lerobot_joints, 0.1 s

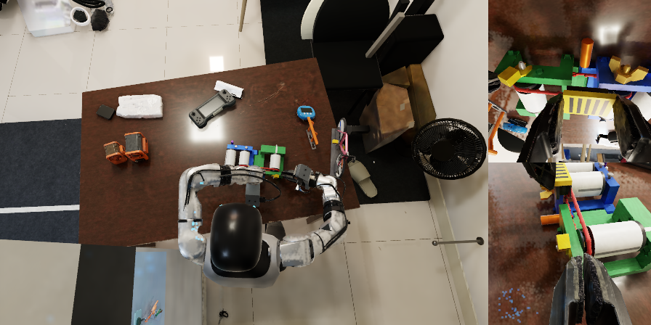R joints -31 -51 33 37 43 -25 67, 286 -153 61, 31 88 -35, 94 -33 0, 0. L joints -108 25 -100 1 13 -3 -67, 279 -33 90, 31 -2 -95, 10 99 1, 47. Camera 1 -12 1078, 31 2 -95, 1 -100 -1
{"right_j1.pos": -31.0, "right_j2.pos": -50.6, "right_j3.pos": 32.6, "right_j4.pos": 36.7, "right_j5.pos": 42.6, "right_j6.pos": -24.9, "right_j7.pos": 67.0, "right_grip.pos": 0, "left_j1.pos": -108.2, "left_j2.pos": 24.8, "left_j3.pos": -99.9, "left_j4.pos": 1.2, "left_j5.pos": 12.8, "left_j6.pos": -2.7, "left_j7.pos": -66.6, "left_grip.pos": 60}

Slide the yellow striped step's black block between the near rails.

{"right_j1.pos": -30.9, "right_j2.pos": -50.0, "right_j3.pos": 33.3, "right_j4.pos": 37.5, "right_j5.pos": 42.0, "right_j6.pos": -24.8, "right_j7.pos": 67.5, "right_grip.pos": 0, "left_j1.pos": -107.8, "left_j2.pos": 24.7, "left_j3.pos": -100.1, "left_j4.pos": 1.4, "left_j5.pos": 13.3, "left_j6.pos": -2.7, "left_j7.pos": -65.8, "left_grip.pos": 2}
